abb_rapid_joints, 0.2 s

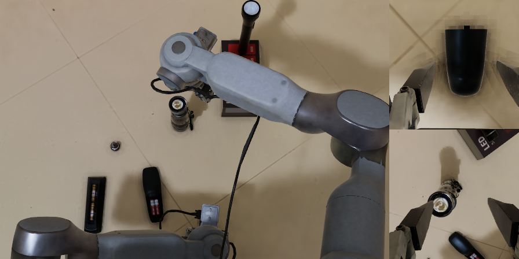R joints 3 69 -55 74 151 5 80, 536 -75 248, 10 -8 -99, -64 -77 0, 63. L joints 31 -78 73 -84 -106 5 -67, 204 -69 20, 17 -3 -98, -21 -98 0, 66. Camera 97 -21 1460, 27 -3 -96, -12 -99 0
T_ROB_R: MoveAbsJ [3.1,68.7,-54.5,74.4,151.2,4.7,80.3], vmax, fine, tool0;
T_ROB_R: g_MoveTo 63.2;
T_ROB_L: MoveAbsJ [31.5,-78.4,73.2,-83.6,-106.4,4.5,-66.5], vmax, fine, tool0;
T_ROB_L: g_MoveTo 66.5;

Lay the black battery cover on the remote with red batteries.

T_ROB_R: MoveAbsJ [3.6,67.9,-54.2,75.4,151.5,4.6,80.8], vmax, fine, tool0;
T_ROB_R: g_MoveTo 64.2;
T_ROB_L: MoveAbsJ [31.6,-78.5,73.3,-83.1,-106.2,4.5,-66.2], vmax, fine, tool0;
T_ROB_L: g_MoveTo 66.1;
